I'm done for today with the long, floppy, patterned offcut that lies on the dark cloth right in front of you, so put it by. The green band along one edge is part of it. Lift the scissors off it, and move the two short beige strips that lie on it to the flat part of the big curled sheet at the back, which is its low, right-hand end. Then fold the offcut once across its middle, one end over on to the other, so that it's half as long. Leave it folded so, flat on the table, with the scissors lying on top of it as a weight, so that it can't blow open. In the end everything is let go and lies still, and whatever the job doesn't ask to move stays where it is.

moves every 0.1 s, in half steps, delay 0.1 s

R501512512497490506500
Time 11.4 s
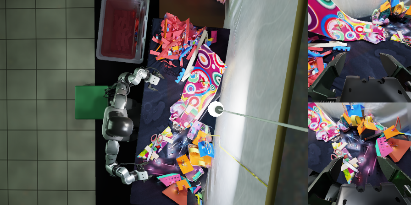C592 R480952133577560523525505403082e416947135 L496955269570559460452497412082e436954279

R504522522495480513500
R506540540490464521492
R507550550487454526492
R508558557485448528490
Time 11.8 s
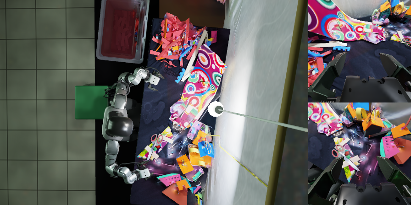C592 R481958138565569531540503408075e418945133 L496955269570559460452497412082e436954279

R508560559483448526493
R508562559481448526491e530464481
R506564558476448525494e538464482
R504570556476448525492
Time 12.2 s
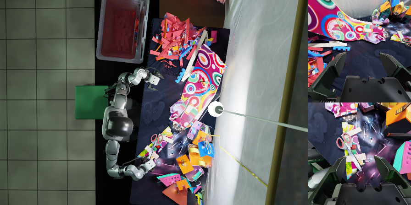C592 R483968148542582538567501426064e423941131 L496955269570559460452497412082e436954279

R504576554476450523494
R500578542476454519494
R499578530474458517500
R498566522479466512500
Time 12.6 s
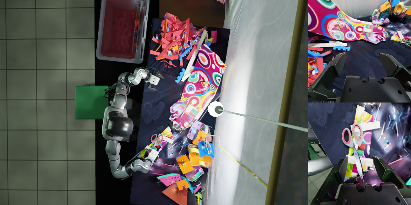C592 R483981157520591537586502448057e431939130 L496955269570559460452497412082e436954279

R502550516483474508500
R501528506488486503500
R506508501494494499500
R506498499
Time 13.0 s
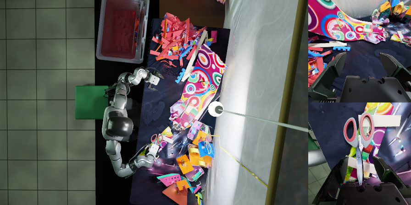C592 R482988159511594532591503458056e435940132 L496955269570559460452497412082e436954279

R510494499
R510494499
R510494499
R508494499
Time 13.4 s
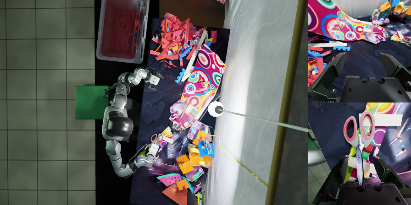C592 R482988159511594531591503459056e435940132 L496955269570559460452497412082e436954279

R506494499
R504496500
hold
hold
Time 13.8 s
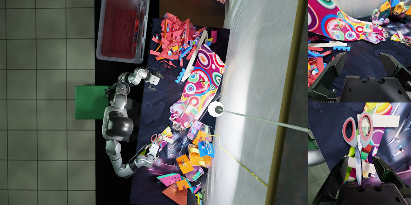C592 R483988159513594531591502458056e436940132 L496955269570559460452497412082e436954279

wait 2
R498504504500498500487
R498510504500498500487
R497514506500496502492
R492516505
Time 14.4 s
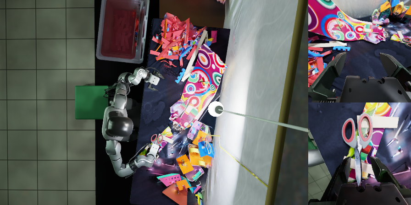C592 R483988160513594532591501460044e436941132 L496955269570559460452497412082e436954279

R492518503500498502495
R494518503500496502500
R494520503
R496518500
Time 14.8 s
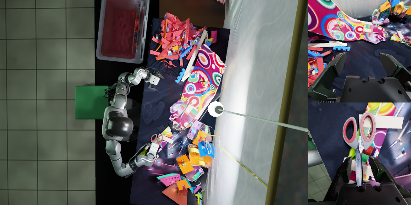C592 R483991160512594532592501461040e436942132 L496955269570559460452497412082e436954279

R496516500
R494516499
R494516499
R496516498
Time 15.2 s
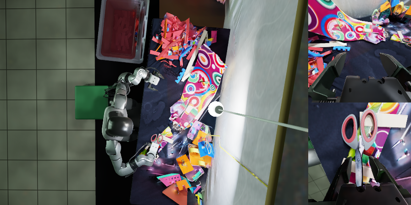C592 R483992160512594532592501462040e436942133 L496955269570559460452497412082e436954279

R496516500
R494516501
R494516501
R494516499
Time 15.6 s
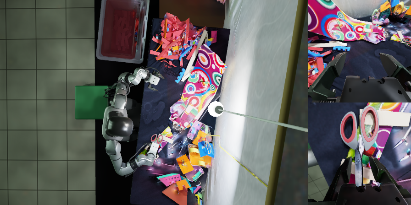C592 R483994160512594532592501462040e436943133 L496955269570559460452497412082e436954279

R494516501
R494516499
R500500500500500500500
hold
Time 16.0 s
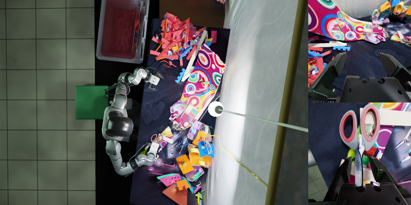C592 R483995160512594532593501462040e435943133 L496955269570559460452497412082e436954279

hold
hold
hold
hold
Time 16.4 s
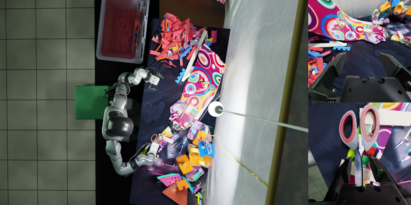C592 R483995160512594532592501462040e436943133 L496955269570559460452497412082e436954279

R498500500500500500461
R498500500500500500461
R498500498500500502475
R498500498500500502479
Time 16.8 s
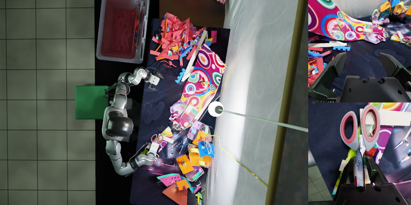C592 R483995161513594532593500462022e435943133 L496955269570559460452497412082e436954279

R498500498500500502478
R500500498500500500478
R500490498
R500478500
R500448502
R503420508
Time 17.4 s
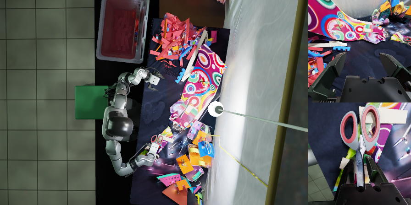C592 R483993159512594531592501462022e435942133 L496955269570559460452497412082e436954279

R503438508
R499470508
R499494506
R500496504
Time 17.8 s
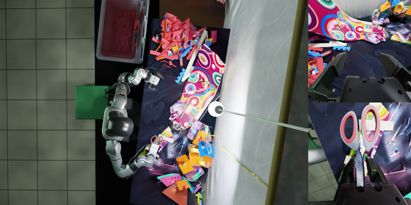C592 R483984160512594531592501462022e437939131 L496955269570559460452497412082e436953279

R502496504
R502496504
R502498504
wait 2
R501500524500498500490 L500502496502512504500
R501500546500496500490 L499506492505526506500
R499504581498492502490 L500512486507546509500
R498508599496492502490 L500514482509558511500
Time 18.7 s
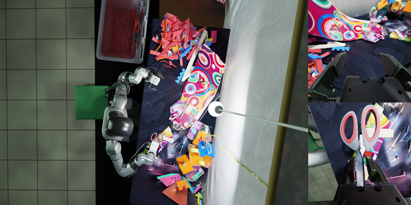C592 R484983168512593534594501465022e442941135 L496956268563562453442497419082e437950281

R495510621496490502490 L500514482511566513493e505448530
R492514630494490503490 L498516480513566511493e511442529
R493518623492490503490 L498514478511568509493
R494522611492492503490 L500514478511566507500
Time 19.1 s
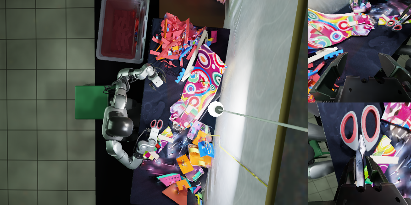C592 R484983194508593537597502474022e454945147 L496959265536571439415498447074e439942285

R498536579490496501490 L500514482513566507495
R500546560492498501490 L498516482513566505500
R505552532494500499490 L498514482512566503495
R506550517 L498516482512566503500
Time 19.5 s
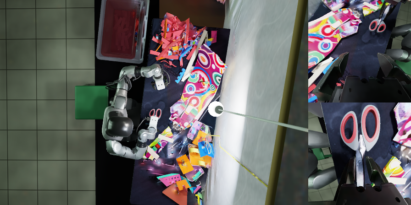C592 R483989207505594535597504476022e459949159 L496961263508578438401498485069e446932287

R505540508 L496518484512566501495
R503530510 L493524489514564502500
R503516508 L485530494515558504495
R500510504 L480536500517552508500
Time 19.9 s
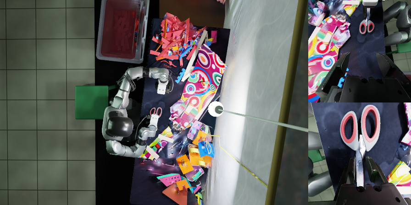C592 R483995208506594534597503475022e458952161 L499960258489584446404505527063e456922284

R500504502 L477538507515540510500
L483530506511530509500
L487522505505516508500
L496506502500506502500
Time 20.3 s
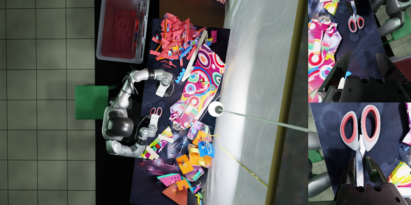C592 R483995208506594534597503475022e457952161 L496965259476587457411498546062e461918281

hold
L508492495
L508492495
L510490495
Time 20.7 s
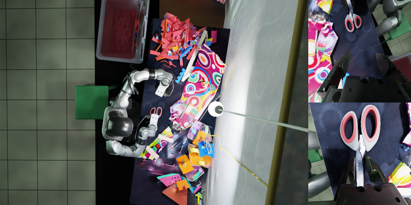C592 R483995208506594533597502476022e457952162 L495966259473586458412496547062e462918281

L508492495
L506496497
hold
hold
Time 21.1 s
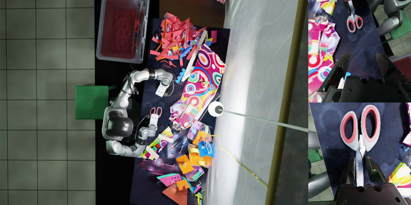C592 R483995208506594533597502476022e457952162 L496965259475586457412497547062e462917280

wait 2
R500500500500500500520
R500500500500500500520
R500500500500500500517
hold
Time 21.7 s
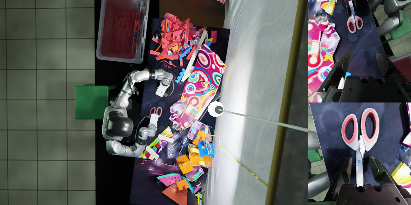C592 R483995208506594533597502476041e457952162 L496965259474586457412497547062e462917280

hold
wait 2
R500472500
R500444500
R493410473496492500500 L501502490504506498500
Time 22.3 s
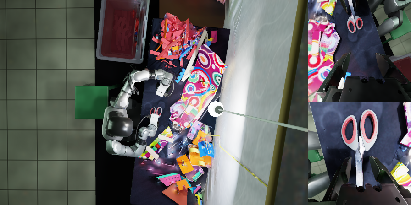C592 R484993208507594533597500477042e459950161 L496965259474586457412497547062e462917280

R486394443492484505500 L504504477508510495500
R475420398485468506500 L506510461513520493500
R465454377481456508500 L509512449517526492500
R461480361479448506500 L511516434521534488500
